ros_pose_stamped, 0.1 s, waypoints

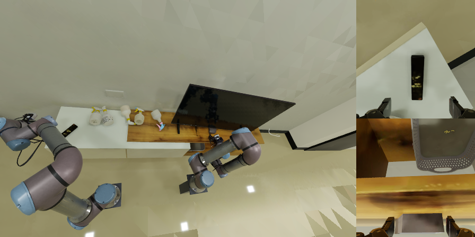R 433 -623 22, 86 -12 -50, 14 99 0, 78. L 450 757 173, 33 -26 -91, 63 78 0, 87. Camera -119 201 1299, 49 -30 -82, -15 -95 26
right_pose: {position: {x: 0.4330, y: -0.6234, z: 0.0216}, orientation: {x: 0.063, y: 0.865, z: -0.035, w: 0.497}}
right_gripper: {position: 0.0781}
left_pose: {position: {x: 0.4498, y: 0.7567, z: 0.1726}, orientation: {x: 0.326, y: 0.921, z: -0.070, w: 0.203}}
left_gripper: {position: 0.0874}

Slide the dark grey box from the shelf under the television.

right_pose: {position: {x: 0.4684, y: -0.6279, z: 0.0217}, orientation: {x: 0.062, y: 0.864, z: -0.034, w: 0.499}}
right_gripper: {position: 0.0235}
left_pose: {position: {x: 0.4498, y: 0.7566, z: 0.1725}, orientation: {x: 0.326, y: 0.921, z: -0.069, w: 0.203}}
left_gripper: {position: 0.0876}
